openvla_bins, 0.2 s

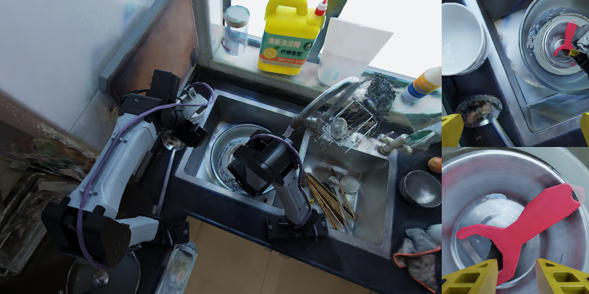R 127 92 939, 12 -24 96, 98 -15 -16, 29. L -97 -64 668, 29 6 95, 74 62 -26, 94. Camera 969, -1 -37 -93

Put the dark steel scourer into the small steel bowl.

138 121 99 127 129 150 78 128 128 128 128 128 128 254
